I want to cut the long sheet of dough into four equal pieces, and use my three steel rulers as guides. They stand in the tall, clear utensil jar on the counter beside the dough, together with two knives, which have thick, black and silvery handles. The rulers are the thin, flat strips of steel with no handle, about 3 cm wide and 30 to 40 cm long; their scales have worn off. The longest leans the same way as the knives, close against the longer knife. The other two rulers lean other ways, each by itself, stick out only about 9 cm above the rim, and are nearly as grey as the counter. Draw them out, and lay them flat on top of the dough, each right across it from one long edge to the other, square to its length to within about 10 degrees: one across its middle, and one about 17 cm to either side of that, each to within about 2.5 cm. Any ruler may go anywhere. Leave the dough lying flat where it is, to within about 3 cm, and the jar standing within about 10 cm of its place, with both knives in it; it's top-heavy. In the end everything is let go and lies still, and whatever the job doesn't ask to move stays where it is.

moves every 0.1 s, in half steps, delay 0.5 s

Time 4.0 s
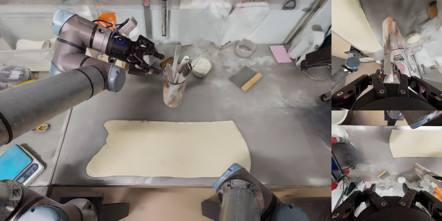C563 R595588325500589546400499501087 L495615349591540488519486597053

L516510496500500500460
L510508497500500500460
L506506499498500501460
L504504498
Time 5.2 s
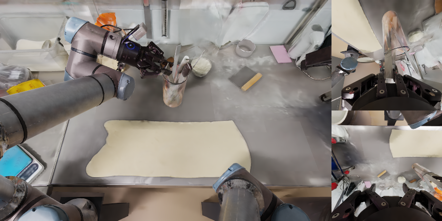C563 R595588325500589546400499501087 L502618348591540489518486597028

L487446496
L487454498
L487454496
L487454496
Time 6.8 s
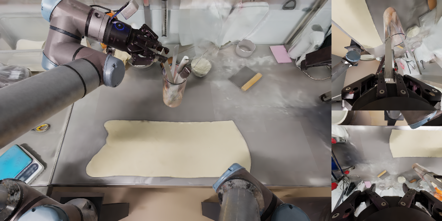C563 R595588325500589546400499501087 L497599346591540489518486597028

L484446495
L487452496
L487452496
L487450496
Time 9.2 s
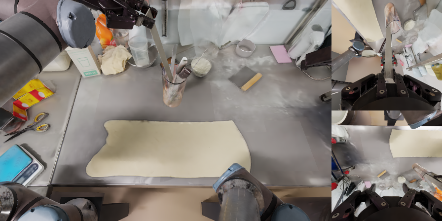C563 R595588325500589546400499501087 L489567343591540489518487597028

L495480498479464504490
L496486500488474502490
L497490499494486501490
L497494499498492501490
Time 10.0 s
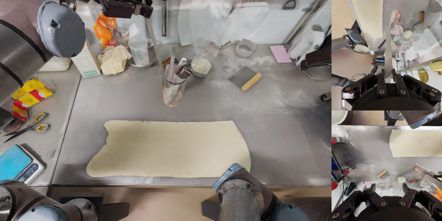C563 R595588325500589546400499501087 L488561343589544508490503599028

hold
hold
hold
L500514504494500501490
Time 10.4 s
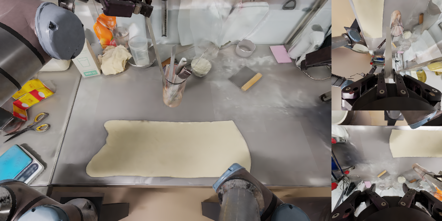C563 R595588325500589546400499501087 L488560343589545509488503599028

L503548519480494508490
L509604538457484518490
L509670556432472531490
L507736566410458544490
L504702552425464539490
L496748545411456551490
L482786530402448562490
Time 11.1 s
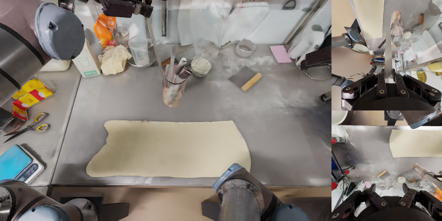C563 R595588325500589546400499501087 L488563344588546508487507599028

L483738520419458553490
L465774502409450568490
L470704495433464553490
L451738476422456567490
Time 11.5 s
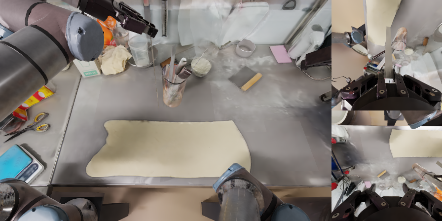C563 R595588325500589546400499501087 L489587351579562503469535589028

L430762453416450582490
L439714457432458569490
L420726438430454582490
L406718423432456590490
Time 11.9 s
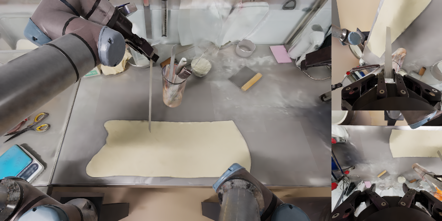C563 R595588325500589546400499501087 L486619353562578491443552564028

L393712411433456596490
L389692407439460595490
L398654416449468585490
L420610433464478566490
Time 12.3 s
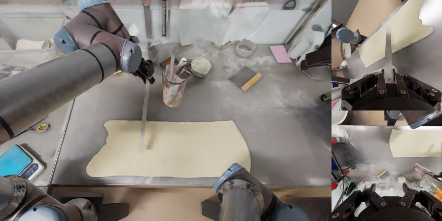C563 R595588325500589546400499501087 L479646349540588474419547535028

L445570454476486544490
L467540472486492525490
L483522484493496513490
L492512493497498506490
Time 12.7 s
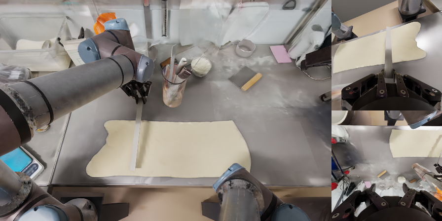C563 R595588325500589546400499501087 L467671339512588455402518509028

L495506496
L496504497
hold
hold
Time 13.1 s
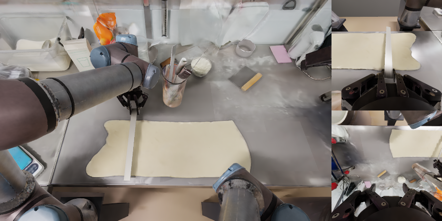C563 R595588325500589546400499501087 L461679334500585447400502503028

hold
hold
hold
hold
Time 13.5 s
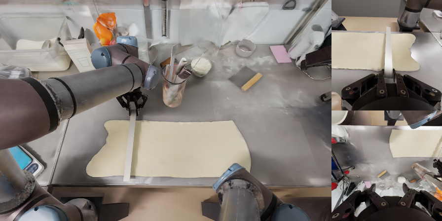C563 R595588325500589546400499501087 L460679333499584446400500502028

L501506497
L500512496
L499522494
L499528494
L499524494
L500526496
L500524496
L501522497
L501520497
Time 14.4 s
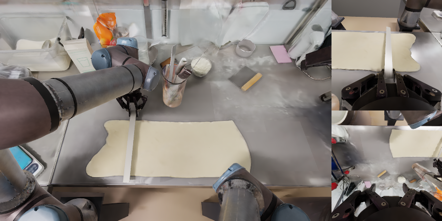C563 R595588325500589546400499501087 L460681333499584446400500503028

L502518499
L500514500
L500508500
L500504500500498500518
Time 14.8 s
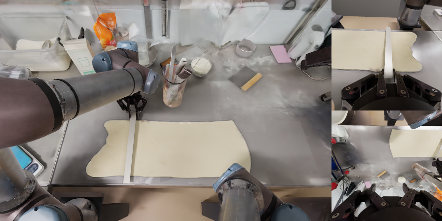C563 R595588325500589546400499501087 L460684332499584446400500503028

L501502502500498500518
L501500502500498500518
L501500502500500500518
L501492502500500500530
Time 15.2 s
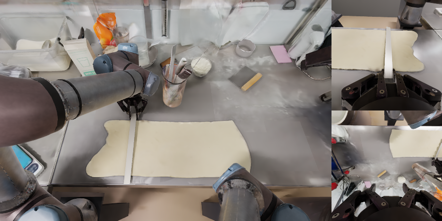C563 R595588325500589546400499501087 L460686332499584446400500503028

L501486502500500500517
L501476502500500500530
L500468500500500500530
L501464502500500500537
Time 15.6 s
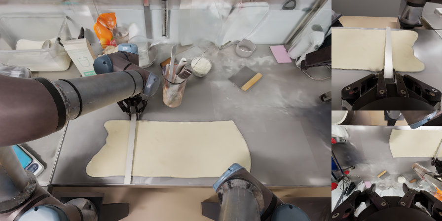C563 R595588325500589546400499501087 L460687332499584446400500502040

L500464500500500500530
L500472500500500500524
L500480500502500499512
L500486500502500499507
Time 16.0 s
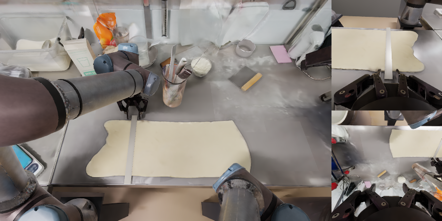C563 R595588325500589546400499501087 L460685332499584446400500502058

L501492502
L500494500
hold
hold
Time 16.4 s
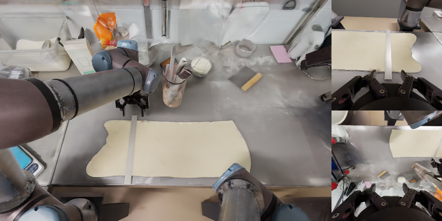C563 R595588325500589546400499501087 L460682332499584446400500502088

L496480509503488494500
L480434531514454479500
L453362561526412455500
L417280579539374432500
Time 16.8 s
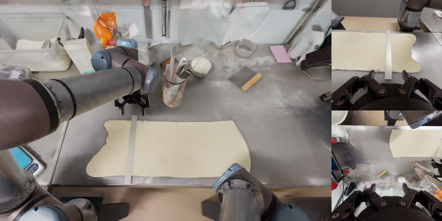C563 R595588325500589546400499501087 L460681332499584446400500502087

L425304568534390440500
L397260562538384431500
L419320540528418449500
L407302526531418446500
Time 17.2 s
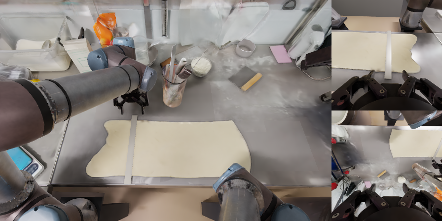C563 R595588325500589546400499501087 L459676334509586449400505492087

L416328512525434453500
L437370505520452465500
L457416500513470477500
L477454499507484487500
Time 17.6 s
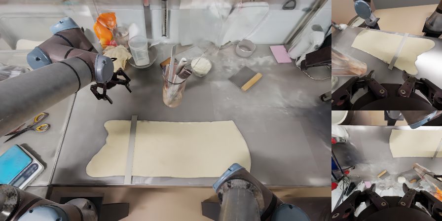C563 R595588325500589546400499501087 L449650343551583478421535449087

L488478499503492494500
L494490501
L498496501
hold
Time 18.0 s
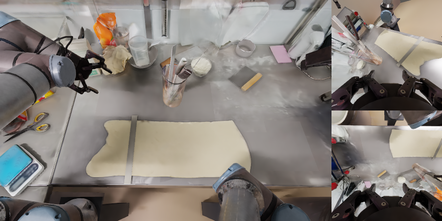C563 R595588325500589546400499501087 L440632344568574501444553436087

hold
hold
hold
R493502504501496502500
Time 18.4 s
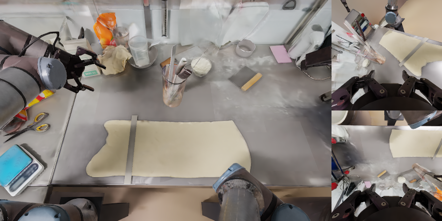C563 R595588325500589546400499501087 L438629344570572505447555435087

R475510513505486504500
R444518527509470509500
R408530541516452514500
R373536555525434518500
R342536560534420523500
R319532560544410524500
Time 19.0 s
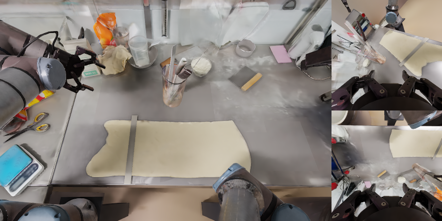C563 R595588325499588547400499500087 L438629344570572505448556435087

R305522554554406526500
R300512545562406529500
R304498534568412530500
R318488522569420529500
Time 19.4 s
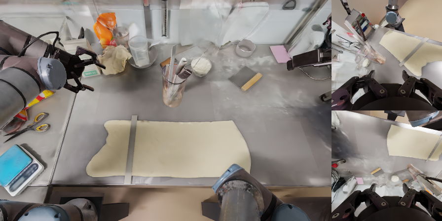C563 R583591330483584551402494479087 L438629344570572505447555435087

R336480510568432528500
R362476504563444526500
R391476498554456522500
R421480496541470517500
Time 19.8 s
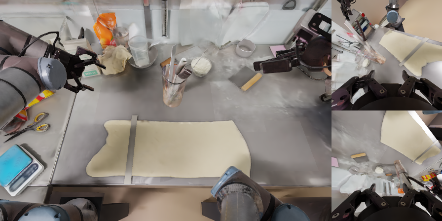C563 R560594337453568556419493441087 L438629344569572505447555435087

R451486496526480511500
R471492497515490508500
R486496498508494503500
R493498499
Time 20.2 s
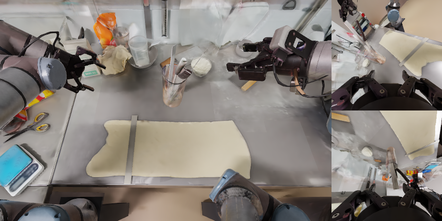C563 R541592338431546555439504421087 L438629344569572505447555435087

R496500500
hold
hold
hold
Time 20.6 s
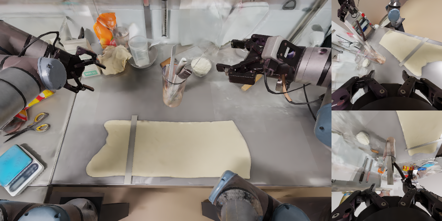C563 R535590338425537554445510417087 L438629344570572505447555435087

hold
hold
R493502504499500503488
R486506507499500503488
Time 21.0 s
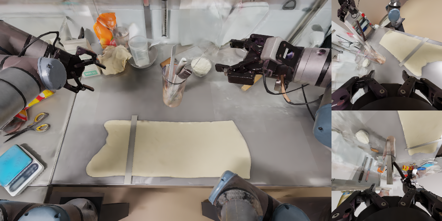C563 R534590338424536554446511417087 L438629344570572505447555435087

R476508510499498503472
R469512514501498502473
R465512516501498502470
R462514518501498502471
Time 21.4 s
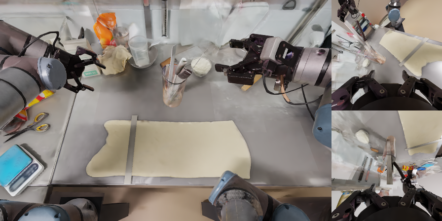C563 R534590338424536554446511416087 L438629344570572505447555435087

R463514519500498500485
R463516519500498500487
R464516521
R465516520
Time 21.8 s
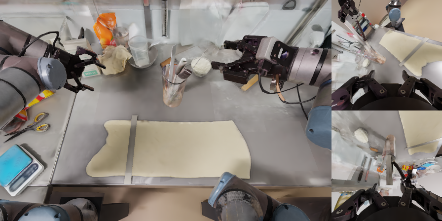C563 R531591339423536553447510416061 L438629344570572505448555435087

R472514519
R477512516
R483508511500500500460
R490504507500502500460
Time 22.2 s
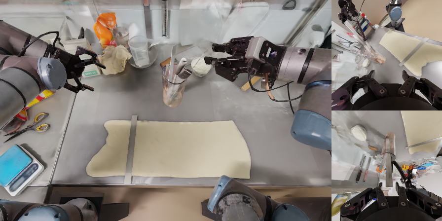C563 R527593342423535553447510416046 L438629344570572505448555435087

R493502504500502500460
R496502502
R498502501500500500469
R499502503498500501472
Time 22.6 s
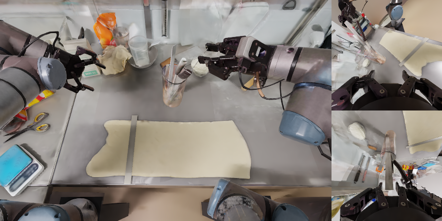C563 R523594344423535552448511416046 L438629344570572505448555435087

R504490498498500501472
R506478495498500501472
R507468492
R511456490
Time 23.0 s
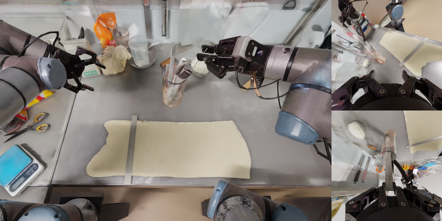C563 R522595344423535553447511416028 L438629344570572505448555435087

R511452490
R512450489
R512448489
R511454490
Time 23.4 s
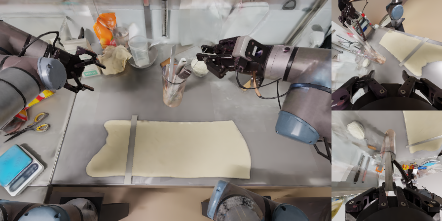C563 R523594344423535553447509416028 L438629344570572505448555435087

R510454488
R508454489
R510452488
R510450488
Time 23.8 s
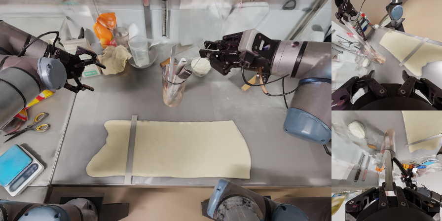C563 R524589343423535552447509416028 L438629344570572505448555435087

R510448488
R511448487
R511448487
R510452488
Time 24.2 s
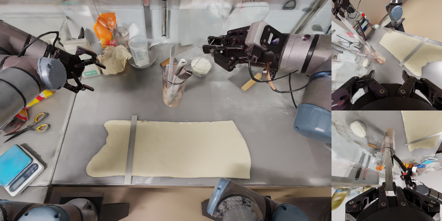C563 R525584341423535552447509416028 L438629344570572505448555435087

R510452488
R510452488
R510450488
R511448487
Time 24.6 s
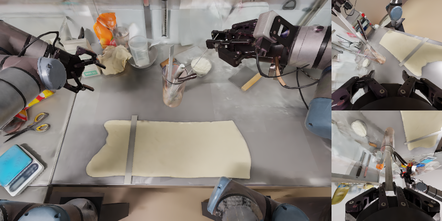C563 R526578340423535552447509416028 L438629344570572505448555435087

R511448487
R511448487
R511448487
R510452488
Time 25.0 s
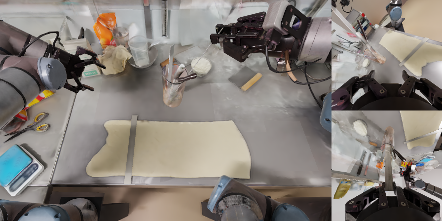C563 R527573339423535552447509416028 L438629344570572505448555435087

R510452488
R509452486
R509450486
R509448486
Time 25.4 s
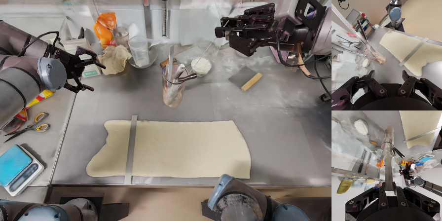C563 R528567337423535552447509416028 L438629344570572505448555435087

R509448486
R509448486
R511448487
R510452488
